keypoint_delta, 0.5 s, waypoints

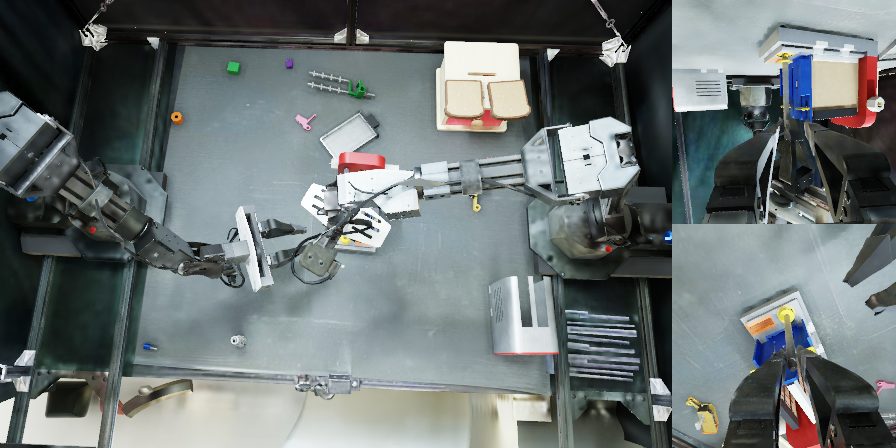R 14 913 241, -1 100 1, -86 -2 51, 8. L -64 920 220, 87 42 26, -29 1 96, 21. Camera 1035, -1 97 26, 100 1 0

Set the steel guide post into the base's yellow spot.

R499508500495500503509500496 L500500500499500504502500496
